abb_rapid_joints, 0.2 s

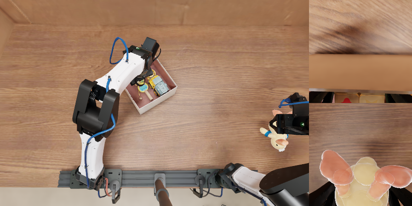R joints -50 84 68 -69 -9 -48, 193 -440 146, 18 2 -98, -2 -100 -2, 61. L joints -25 128 100 -54 -15 -55, 437 102 42, 23 18 -96, 53 -85 -3, 61. Camera 63 35 791, 31 -2 -95, 0 -100 2
T_ROB_R: MoveAbsJ [-50.0,83.8,67.7,-68.6,-9.0,-48.4], vmax, fine, tool0;
T_ROB_R: g_MoveTo 61.5;
T_ROB_L: MoveAbsJ [-24.8,127.7,99.5,-54.0,-15.3,-55.2], vmax, fine, tool0;
T_ROB_L: g_MoveTo 60.8;

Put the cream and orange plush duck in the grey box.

T_ROB_R: MoveAbsJ [-42.1,79.6,65.3,-69.2,-8.1,-39.1], vmax, fine, tool0;
T_ROB_R: g_MoveTo 48.7;
T_ROB_L: MoveAbsJ [-24.9,125.6,105.0,-58.9,-15.4,-55.2], vmax, fine, tool0;
T_ROB_L: g_MoveTo 61.1;
